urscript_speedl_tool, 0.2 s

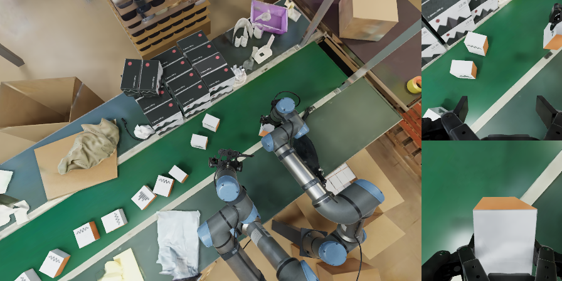R 348 1221 388, 0 100 0, 96 0 -29, 63. L 67 991 153, 4 88 48, 99 3 -13, 88. Camera 1877, 0 97 24, 100 0 0

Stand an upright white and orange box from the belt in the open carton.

speedl(in_tool([-0.063, 0.274, -0.048, -0.01, -0.01, -0.19]), a=5) # right
rq_move(188) # right
speedl(in_tool([0.000, 0.000, 0.000, 0.00, 0.00, 0.00]), a=5) # left
rq_move(0) # left
